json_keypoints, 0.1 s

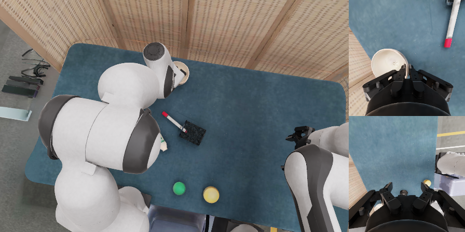R 333 -217 312, -1 9 -100, -100 0 1, 85. L 559 244 62, 15 -9 -99, -91 37 -17, 8. Camera 159 97 1021, 25 8 -96, 30 -96 0
{"right": {"points": [333.7, -227.8, 431.9, 385.0, -217.5, 311.9, 280.1, -217.4, 312.9]}, "left": {"points": [540.8, 253.7, 180.5, 546.0, 248.7, 59.9, 571.6, 238.3, 64.7]}}

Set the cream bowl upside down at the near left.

{"right": {"points": [361.2, -205.1, 419.7, 401.3, -176.1, 298.5, 297.0, -177.0, 309.1]}, "left": {"points": [517.4, 271.9, 226.5, 526.4, 253.2, 107.9, 545.1, 246.7, 112.1]}}
